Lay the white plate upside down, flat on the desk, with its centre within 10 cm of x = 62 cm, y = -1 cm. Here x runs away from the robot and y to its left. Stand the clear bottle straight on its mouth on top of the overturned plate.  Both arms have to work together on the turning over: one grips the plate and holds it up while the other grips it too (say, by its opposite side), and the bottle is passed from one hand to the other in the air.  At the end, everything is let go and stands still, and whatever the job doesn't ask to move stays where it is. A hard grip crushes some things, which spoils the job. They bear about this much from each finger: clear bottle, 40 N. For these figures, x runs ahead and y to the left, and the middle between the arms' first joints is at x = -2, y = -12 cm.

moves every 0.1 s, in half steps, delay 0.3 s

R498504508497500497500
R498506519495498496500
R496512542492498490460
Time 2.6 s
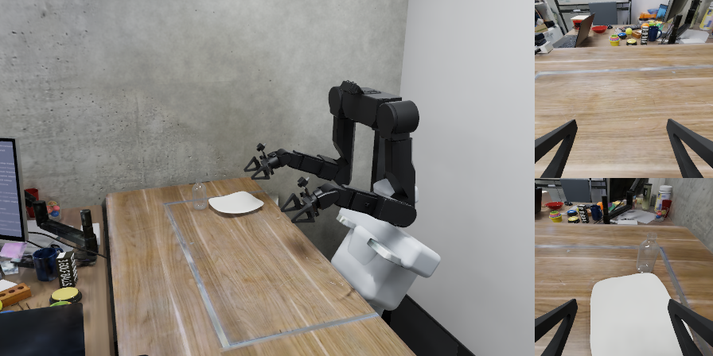C520 R480674737412536469466498594099e587686787 L518674628412535469468502595099e632686655

R492520565488498483460
R488528587490498480468
R491536591489498477489
R494530570494502484500
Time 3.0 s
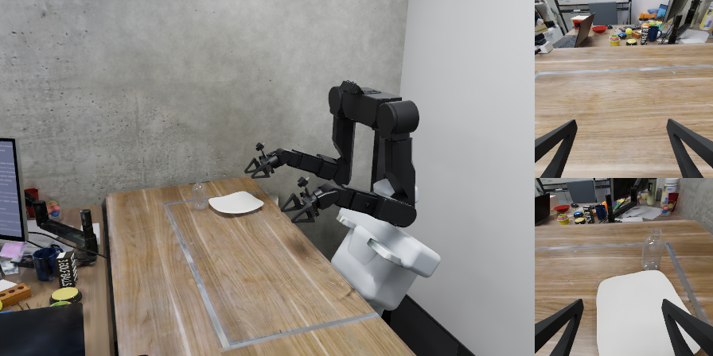C520 R480675739415538463463509593076e586685789 L518674628412535469468502595099e632686655

R493530567492500483500
R497532565482496476500
R489536590486498474500
R489536590486498474500
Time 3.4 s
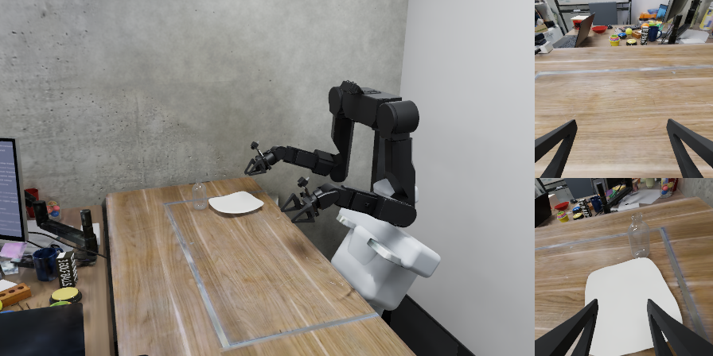C520 R479679751422544456462524590053e586682799 L518674628412535469468502595099e632686655

R492536578486498474500
R492536574484498473500
R491532566482498472500
R488528565484498473500
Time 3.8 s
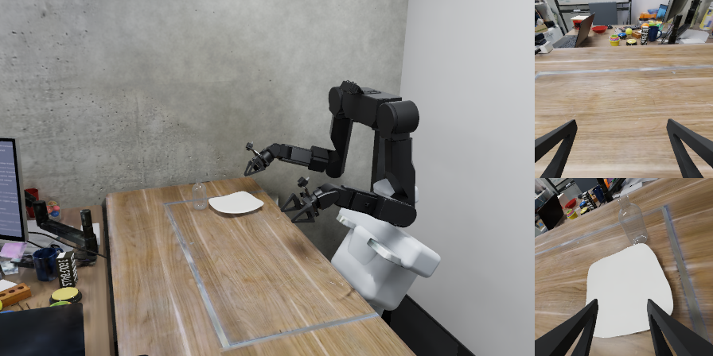C520 R478684763433550445464543583053e584679807 L518674628412535469468502595099e632686655

R485520557482498476500
R483514552482498476500
R485516546480498476500
R484516543480498476500
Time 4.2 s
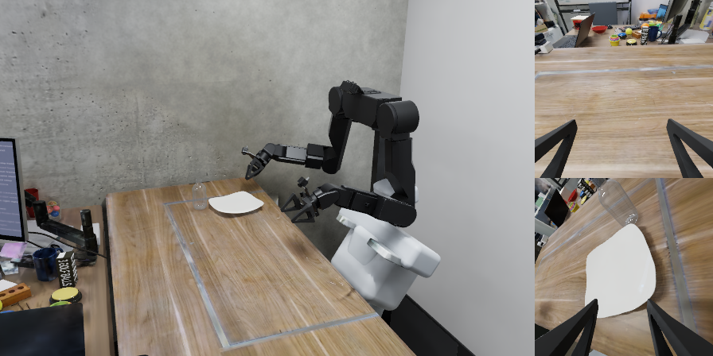C520 R478690772446553435471561574053e582675813 L518674628412535469468502595099e632686655

R484514539480498476500
R484512534480498476500
R485510528480498476500e461466537
R486512525481498474500e460460543
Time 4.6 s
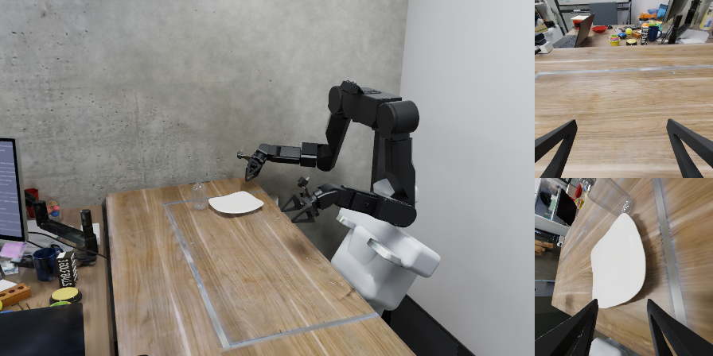C520 R478694778459551424481576562053e576672816 L518674628412535469468502595099e632686655

R494520523488492473500
R489512510480496476500
R486514496481498478500
R490518489485498480500e462474515
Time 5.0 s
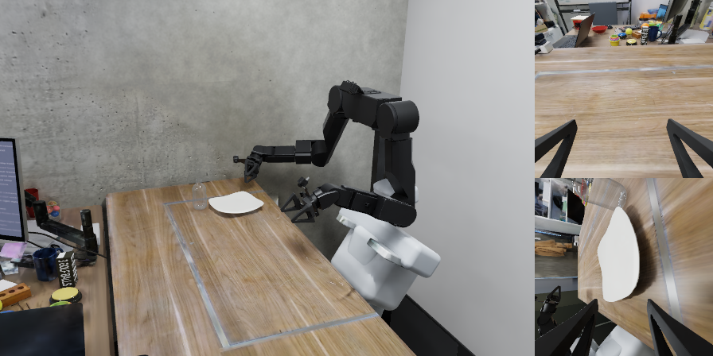C520 R477696782470545416494587549053e570668820 L518674628412535469468502595099e632686655

R492512490490498489500e472468527
R499518502504496491500
R490506502
R489502490
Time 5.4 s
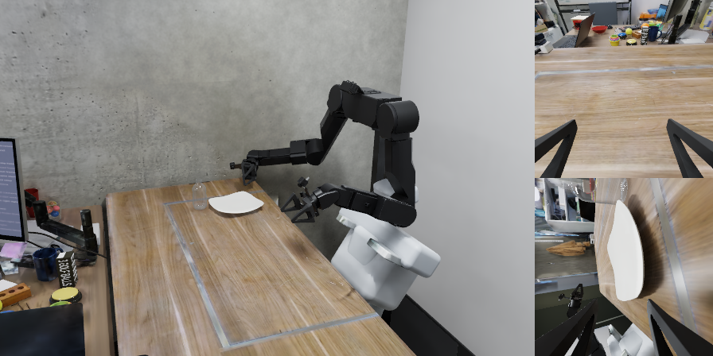C520 R475698778479535409505593535053e563666820 L518674628412535469468502595099e632686655

R491504487498500499500e481480513
R493504492e482476520
R500510500506496496500
R490500507
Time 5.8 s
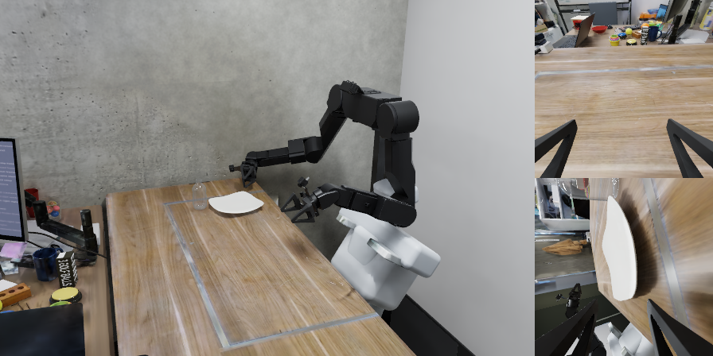C520 R474700777479536409507593535053e561664822 L518674628412535469468502595099e632686655

R489498499
R493500501
R495500502e493488510
R497498503e493488510
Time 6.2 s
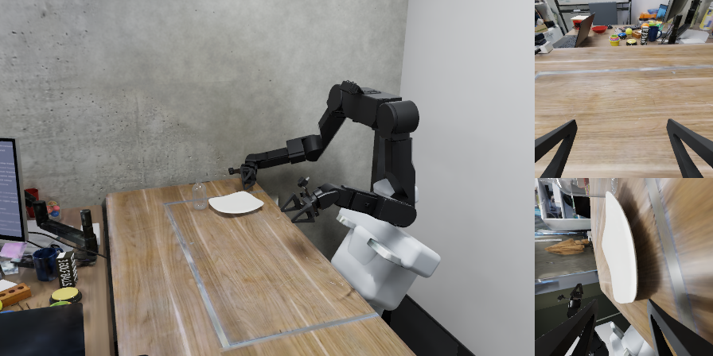C520 R475702775481536409509593535053e559662823 L518674628412535469468502595099e632686655

R497496507
R492494512
R493494510
R494494508
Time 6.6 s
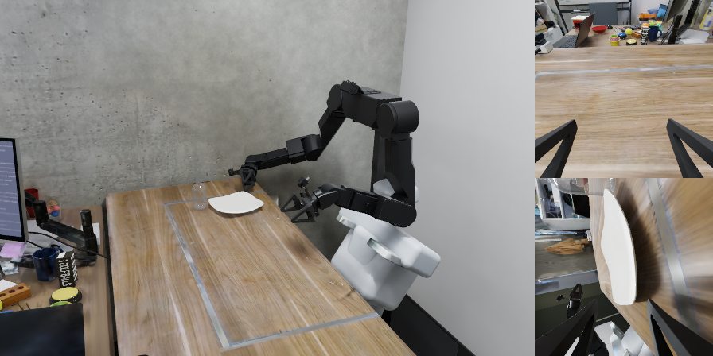C520 R475703774481536409509593535053e558661824 L518674628412535469468502595099e632686655

R496496505
hold
hold
hold
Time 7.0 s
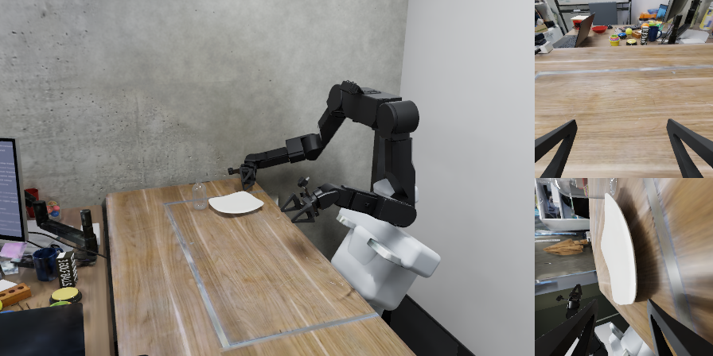C520 R474702775481537409509593536053e558661824 L518674628412535469468502595099e632686655

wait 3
R500502496
R498506490
R496512476499498502500
R495518463
R495518454e483506483
R499520440e485510480
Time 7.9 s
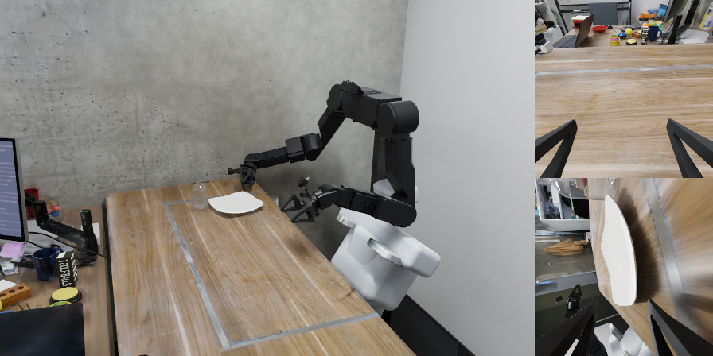C520 R473702775481537409508593536053e557660824 L518674628412535469468502595099e632686655

R502518439
R496512443
R498512442
R499512445
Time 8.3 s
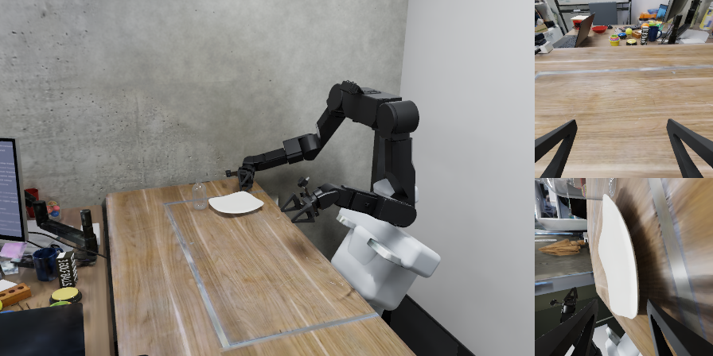C520 R471704769480538410507592538053e554660822 L518674628412535469468502595099e632686655

R501510454
R502506461
R504506473498498499460
R506506478498498499460
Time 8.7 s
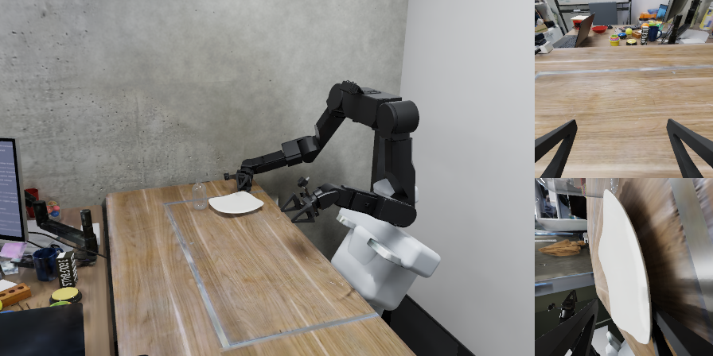C520 R470706762480538410507593537053e552662819 L518674628412535469468502595099e632686655

R505504480496498500460
R505502480496498500480
R505502480
R501498483
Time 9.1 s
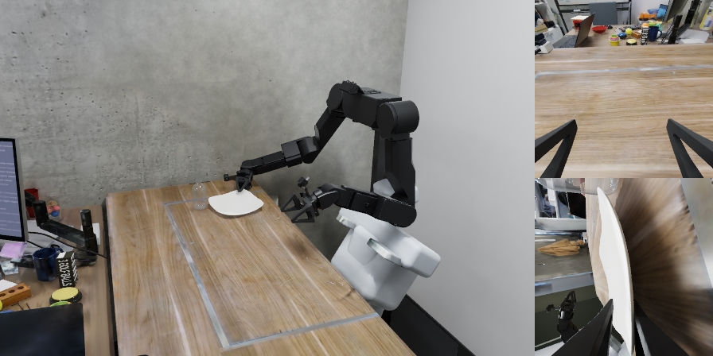C520 R469706761480538410507592538012e552663818 L518674628412535469468502595099e632686655

R500496491
R503488497497500501497
R510482498495500502497
R526464497490498507497
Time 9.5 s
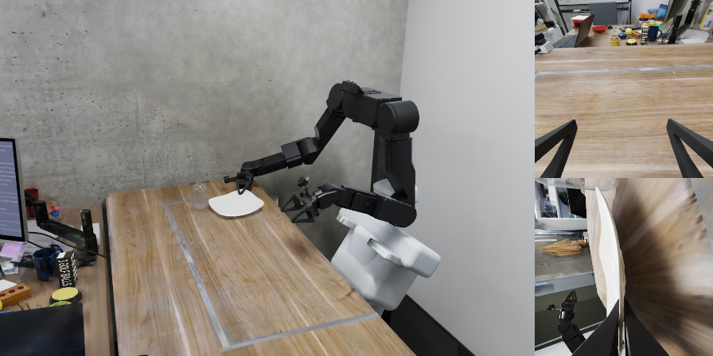C520 R470707759481537409508593536003e552664817 L518674628412535469468502595099e632686655

R536450503487496509497
R538438504492492518497
R530424503495490524497
R521414503500486533497
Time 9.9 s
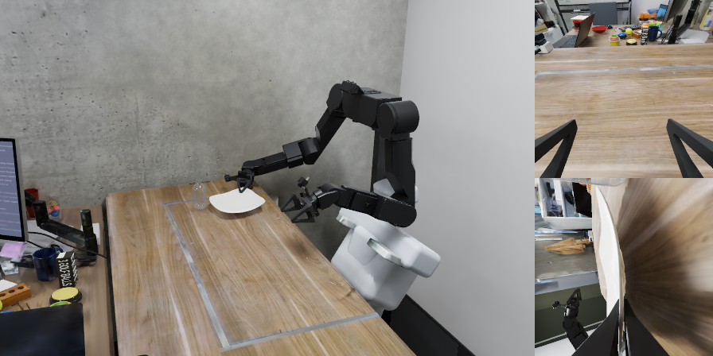C520 R472704757481533407506594532003e554664818 L518674628412535469468502595099e632686655

R512412503504484539497
R510422493506484538497 L499494502500504500500
R510430487506484536497 L497490503500508500500
R509434480505482537497 L493476506497518501471
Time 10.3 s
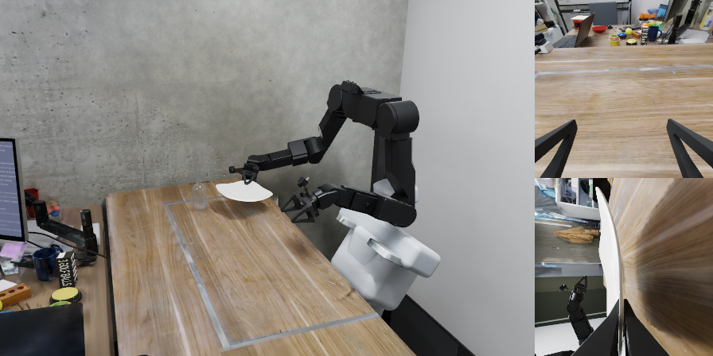C520 R478691755484526405488595528003e559664821 L518674628412535469468502595099e632686655

R506436477506484538497 L490462507497526503471
R499436469505484537497 L488446503494530504484
R502438463504482539497 L487440505494534504500
R500446458504482539497 L488442503494534504500
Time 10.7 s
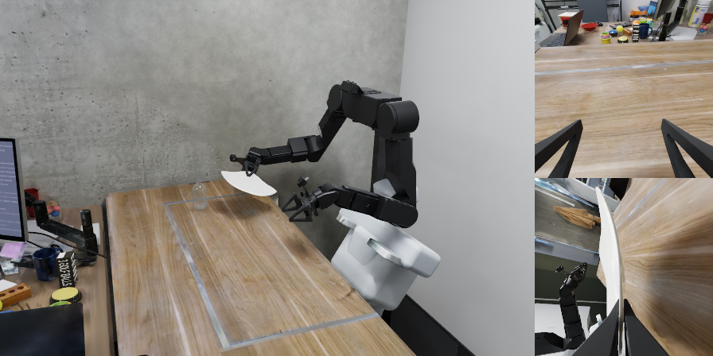C520 R480681750488526404463589528003e558662823 L517674631410537479477501597078e632685651

R501452450503482537497 L487446499494534504500
R499458445503484537497 L486454502494534504500
R502458435501484536497 L484464497493532501500
R504464429499482535497 L483478499496534498500
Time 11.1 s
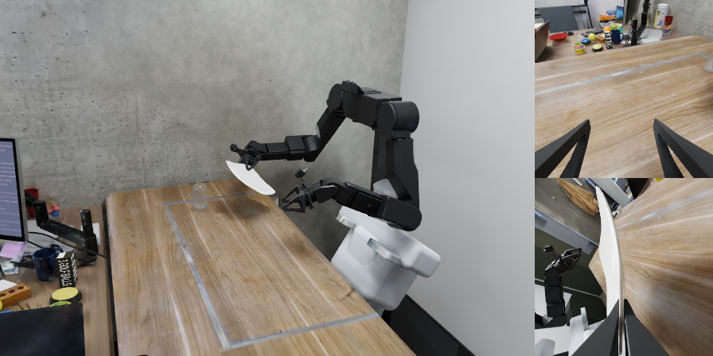C520 R480671744493528404438574526003e554662820 L515664635407535503504501600069e631680637

R502464428499482535497 L481484502496534498500
R499470427499482535497 L479488501495534496500
R498476428499482535497 L479490503497536497500
R494482427501484531497 L478492499496534498500
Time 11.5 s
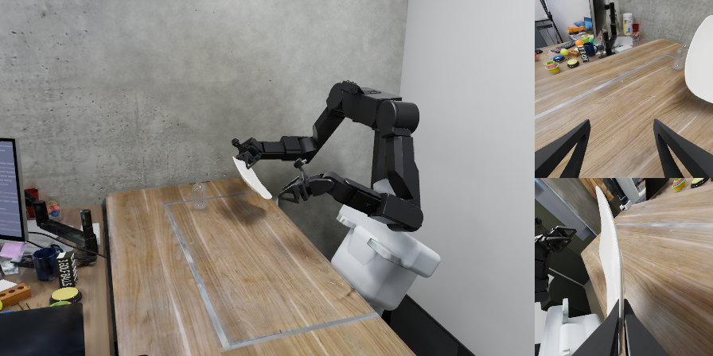C520 R480666732497530405419555520003e547662814 L513656637409533526529505595069e626673623

R492486426501486531497 L479498497497532497500
R494484422499484530497 L480502500498534495500
R495484421499484530497 L477500498497534497500
R494490451499490517497 L480504491497518497500
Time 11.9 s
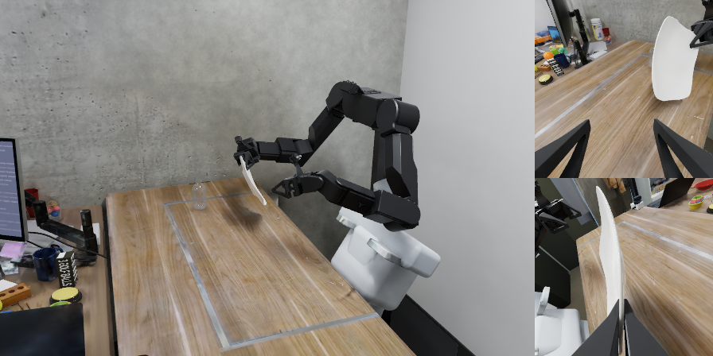C520 R479662718501533406406532510003e539663805 L510652641420533549554507584069e619665612

R495490454496492514497 L482508492500514496500
R493498457500492520497 L490510502500522496500
R493494448499490517497 L484506497500520496500
R498484453495490515497 L483500490499514497500
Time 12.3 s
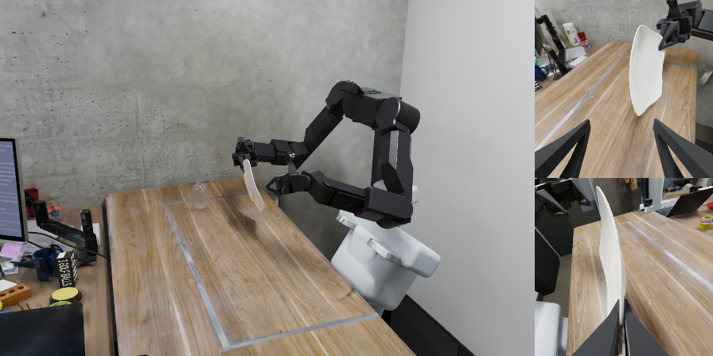C520 R479661705504535406401513501003e533664794 L507651642432535564571509570069e610657606

R494490466499494513497 L490508493499512497500
R495494473498496508497 L491508496499510497500
R497494479497498505497 L491504496501508498500
R496490480497498505497 L490500498501506498500
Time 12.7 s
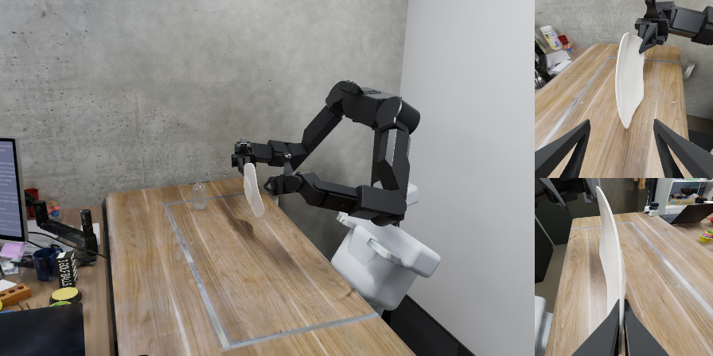C520 R478661696505537407400500494003e529663787 L506651644442536573580509559069e604653603

R496490485497498505497 L493502497501504498500
R493488486496498505497 L493502501501506498500
R496490485495498506497 L493502501501506498500
R496492485497498505497 L491500500501506498500
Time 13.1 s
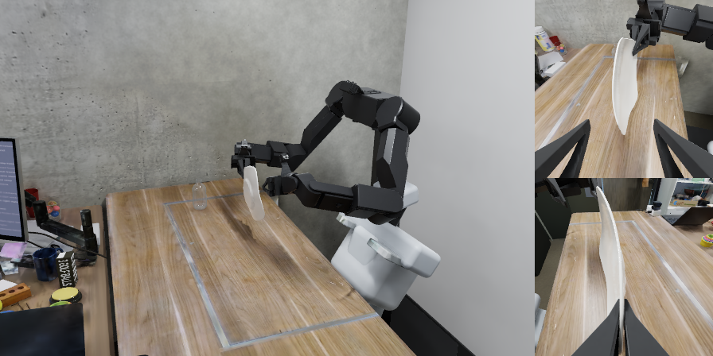C520 R478662692506539408400495492003e528663783 L505652643446536576583509555069e601651602

R498490490 L495500502
R496490494 L495502502
R497494497 L497502503
R499494497 L497502503
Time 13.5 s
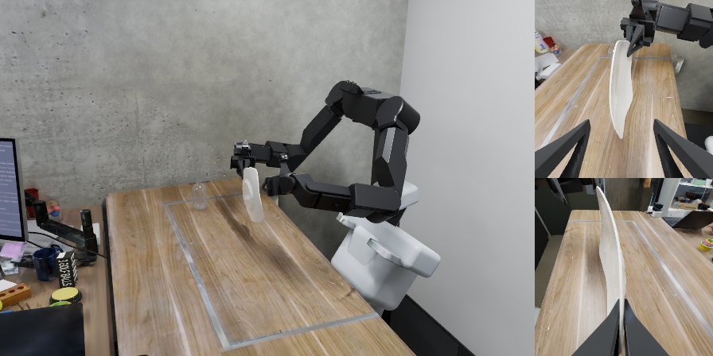C520 R478662690506539408401491490003e527663781 L505652643450537578585509551069e599649602

R499494497 L497500503
R499494497
R499494497
R498496499
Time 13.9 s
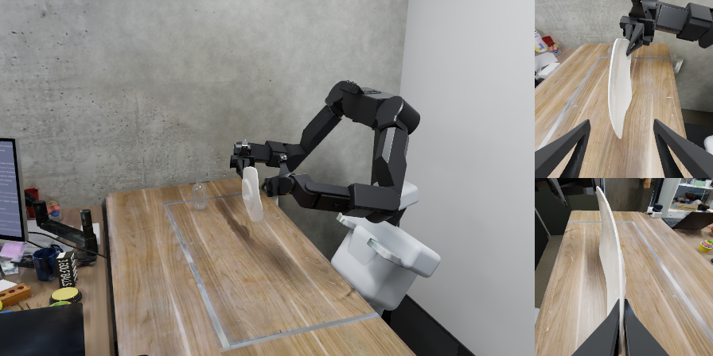C520 R478661690506539408401491490003e527662780 L504652643450537578586508551069e599649602

hold
hold
hold
hold
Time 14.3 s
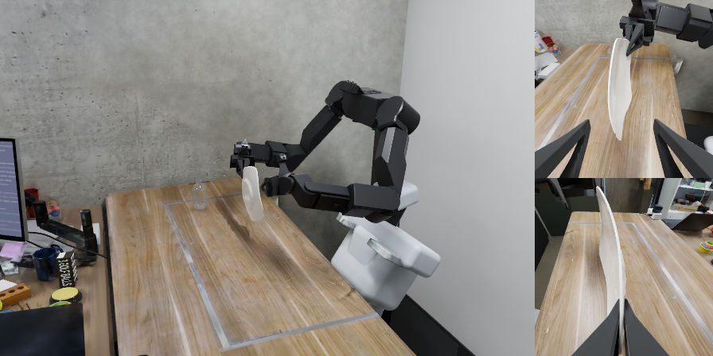C520 R478661689506538408401491490003e527662780 L504652644450537578586508551069e598649602

L491508505
L484516510
L467532520503500497500
L457540526504500495500
L466526515
L469520519
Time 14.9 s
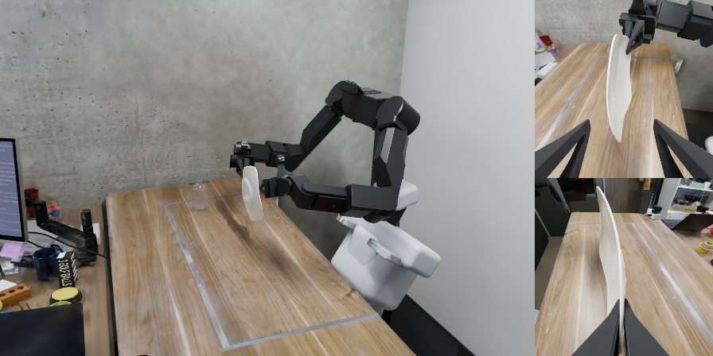C520 R477660690506538408401491490003e527662780 L502655646451537579586507550069e596650604

L462524520500496500500
L458522533e466508526
Re495494511 L464516539e470504521
Re494492513 L479514517
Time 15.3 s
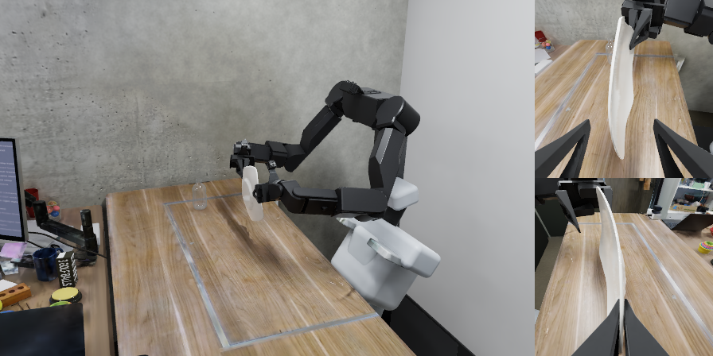C520 R477660690506538408401491490003e527662780 L495661651452538579586505550069e589653609

R500504504 L484512510
R498504508 L492508507500500500460
R498502510 L497502501500500500460
R499502506 L499502493498498499460
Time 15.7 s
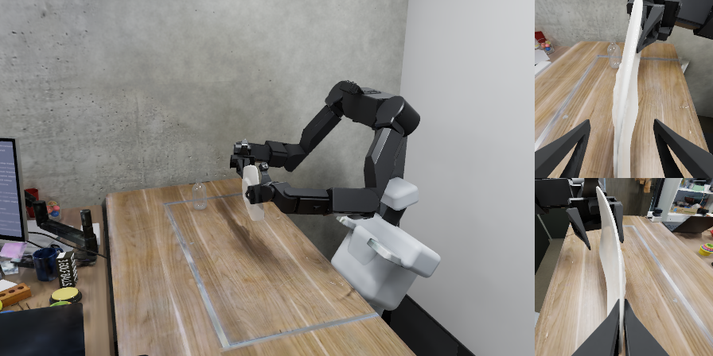C520 R478660688507537407401491489003e526662780 L489664657452536580586504550069e584655614

L499500493498498499465
L501500494500498500481
L503498497
L503500497
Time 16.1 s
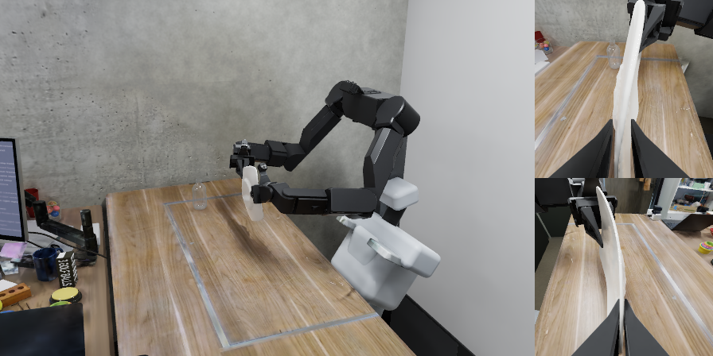C520 R477660689506538408401491490003e526662781 L488665658451536580586504551012e583655615

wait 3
R500502500500500500527
R502502501500500500527
R502504501500500500521
R499506502
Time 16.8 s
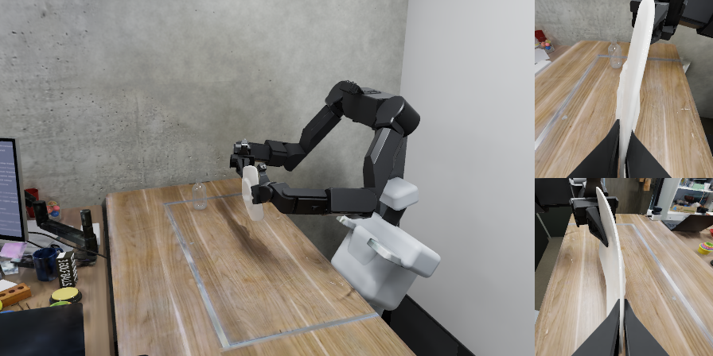C520 R477660689506537407401490490006e526661781 L488665658451537579586504551004e583655614

R500508500 L498496499
R500508500 L498496499
R500506500
R499500511 L502498496
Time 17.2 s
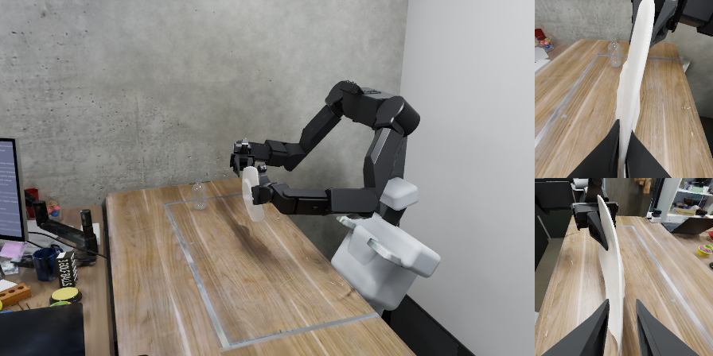C520 R478659689506536407401490490029e526661781 L489665658451537579586503551004e583655614

R499496522 L503496493
R497488545501502498540 L507490485497500503497
R491484566503506499540 L509486480e511484476
R487486576504514500540 L506484477492500512497e513486477
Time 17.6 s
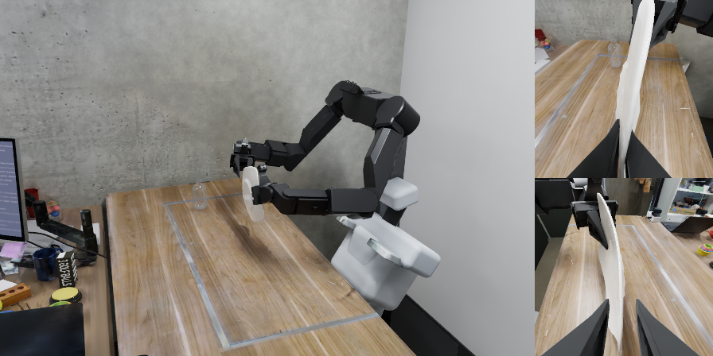C520 R478659689506536407401490490029e526661782 L489665657451537579586503551004e584655614

R489488572504520500533 L502486477485500517497
R486500568505524498521 L491482482480500524497
R479504570505528498508 L483474483481498531497
R472512569503530497500 L483482490484498530497
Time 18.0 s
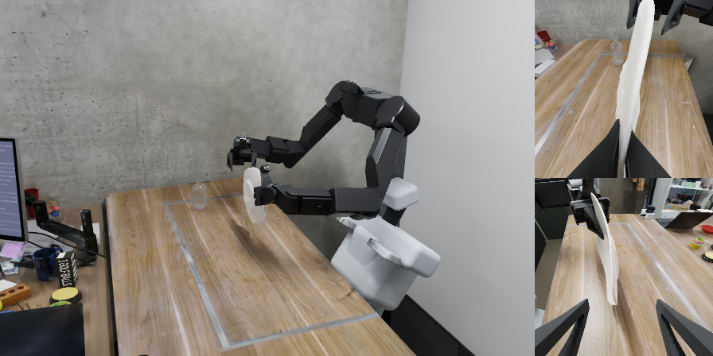C520 R475657700501538407400493496080e528660790 L490666653449539577585509552004e586653611

R472518571504528500500 L483482499487502529497e507494490
R478516556503520499500 L491490505488502521497e507488485
R474514556503518497500 L495504496481502518497
R466516559503522497500 L491504487481500522497
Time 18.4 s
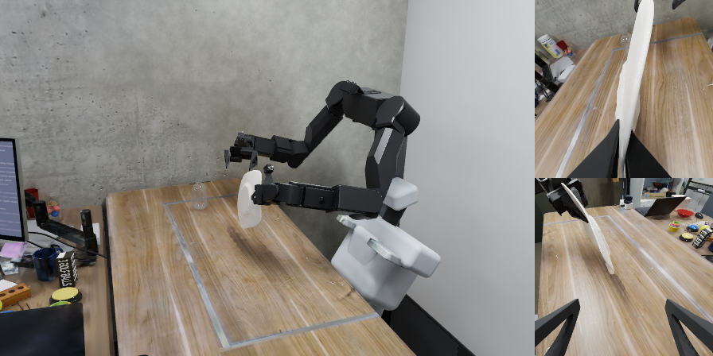C520 R471659713484541410401496516094e534663798 L487664647440539570580532551004e587654611

R466520559505520498500 L492504494485500517497
R468528560503520497500e515494529 L495510497485500517497
R462532562503522497500 L491516496484500521497
R468534560507520494500 L496518494483500517497
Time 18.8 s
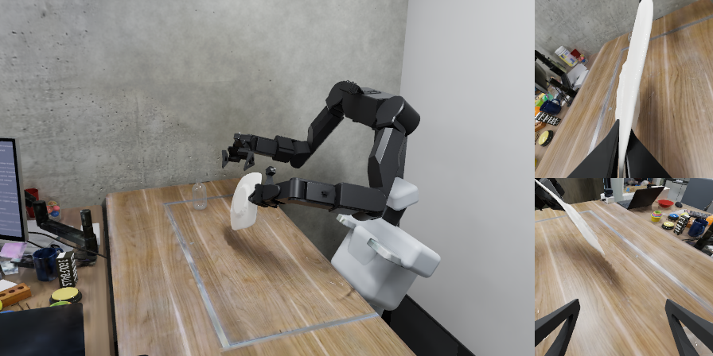C520 R465662723473543414404497529094e539664802 L485664645434537566574548547004e589652608

R464534558505520494500 L496518494483500517497
R458534558504522495500 L492518494483500523497
R460534557503522495500 L495520497485500517497
R461538555503522493500 L497526497484500515497
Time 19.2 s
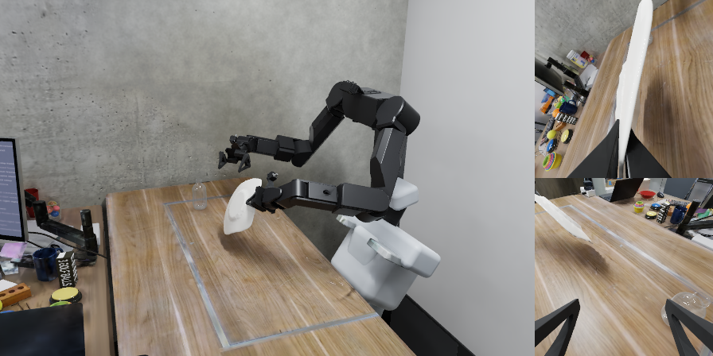C520 R459667732463545419409498541094e541664806 L483667642428535560566563542004e592652607

R455542554505524494500 L494526495482500520497
R461536546504522495500 L495522496485500517497
R458536538503524495500 L494532493483500518497
R450540532503530495500 L491542487478498523497
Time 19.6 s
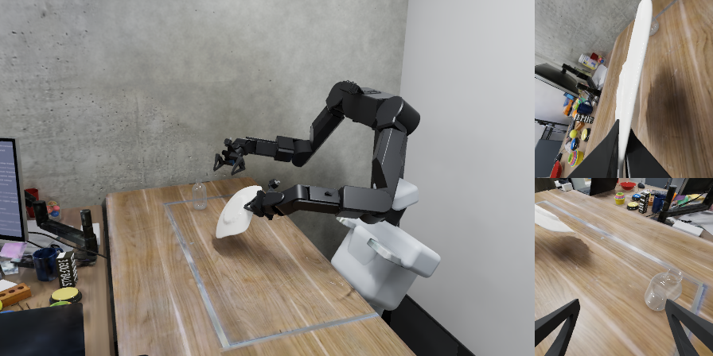C520 R451674741452548426416499554094e542664807 L481671640423531556555576534004e594653607

R467530520501520494500 L496538489489496510497
R475522493498514495500 L497548492489496510497
R467516487499518497500 L490544493481498522497
R470514484499516497500 L489554495478498523497
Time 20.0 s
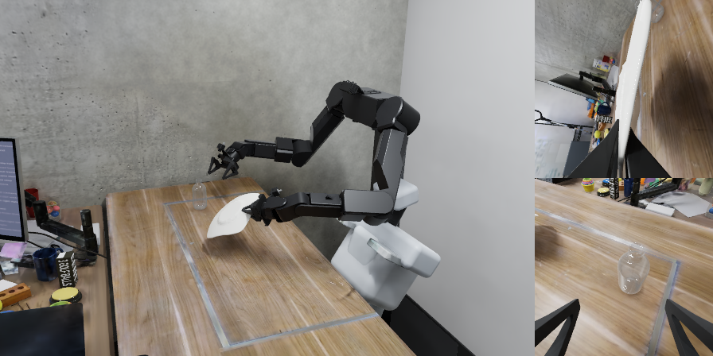C520 R443682751441553439427499569094e542665806 L480674638418525552541588524004e595655608

R481508480498510499500 L493564497479496521497
R489502486 L496568498481496522497
R493496486 L497570501482496520497
R495494487 L497568503487496514497
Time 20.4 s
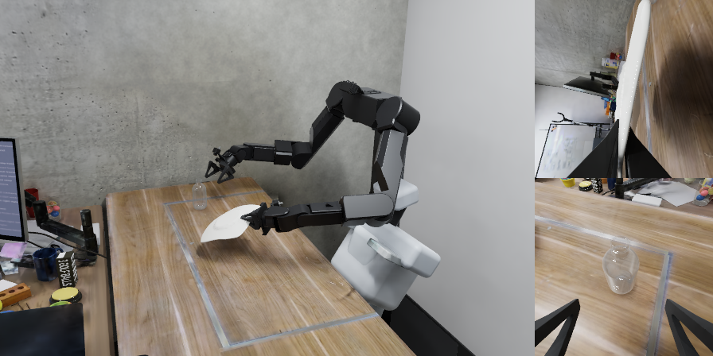C520 R438686751436555447435499576094e541666802 L478680635413517547524596511004e596658610

R494494489 L497566503490498508497
R494494489 L497556501494498504497
R496494489 L497548501
R499498493 L497532503
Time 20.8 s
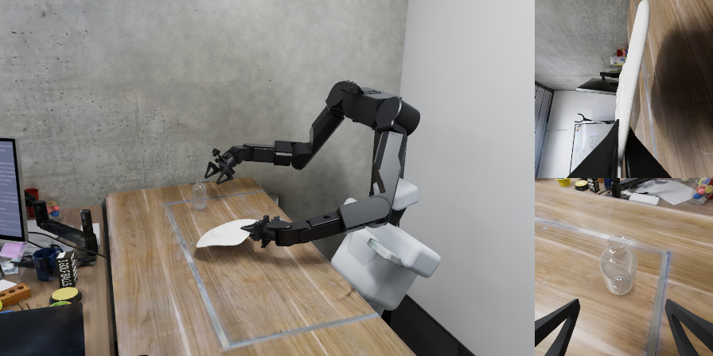C520 R438686751435555447437499577094e541666801 L478690635411508544509600499004e595662615

L493522506
L494510508494500493514
L494504508491500487511
L496496509487504481524
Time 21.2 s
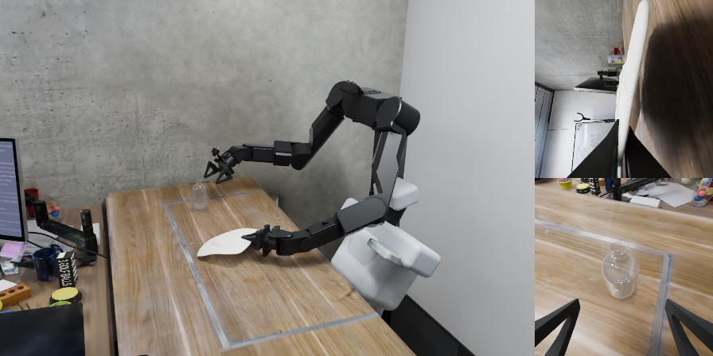C520 R437686749435555447436500577094e541667801 L479698634410509543509600498004e593663618

L497492503484504477516
L495488502481504474526
L492488507480504471518
L491488509480504473526
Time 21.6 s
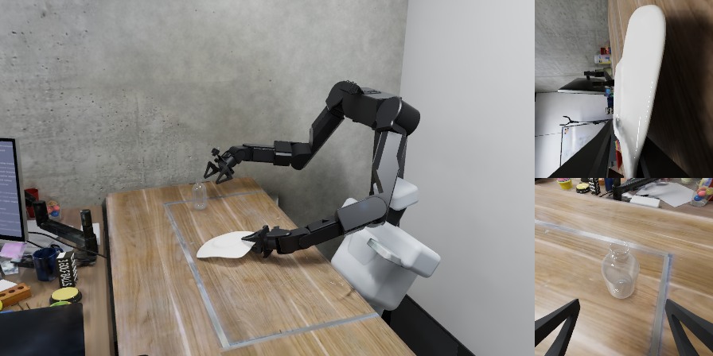C520 R437686749435555447436500577094e541667801 L479702635412523541523597493024e593662616

L491490509480504473518
L494494508480504471524
L496494505480504471516
L493492501480504471521
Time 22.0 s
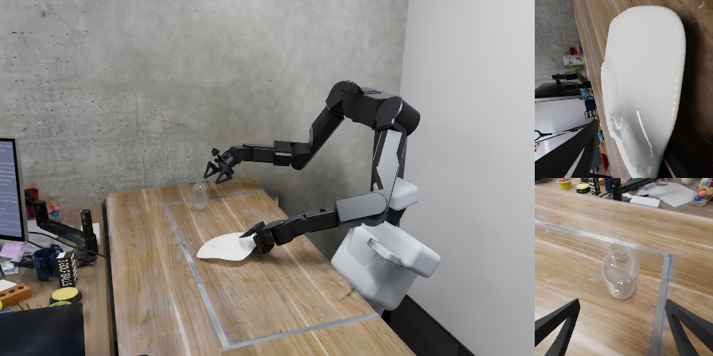C520 R437686749435555447436500577094e541667801 L479704634421548538545587482056e590656611

L493492501480504471514
L492492503481504469515
L493498510481504469508
L500502504484504473505
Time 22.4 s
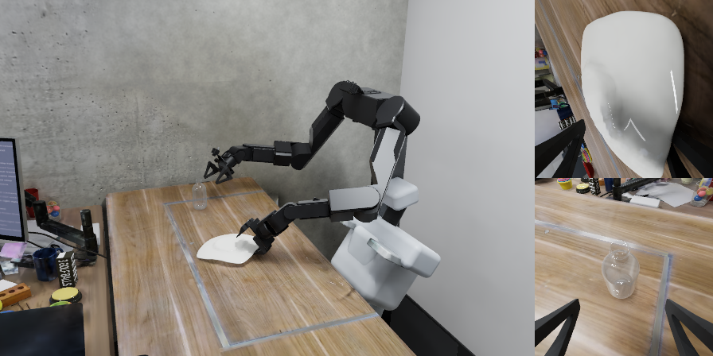C520 R437686749435555447436500577094e541667801 L481706633436571531565571472084e583650610

L514510493485502475500
L532514473486498483500
L543510469492498490500
L551490466499500502500
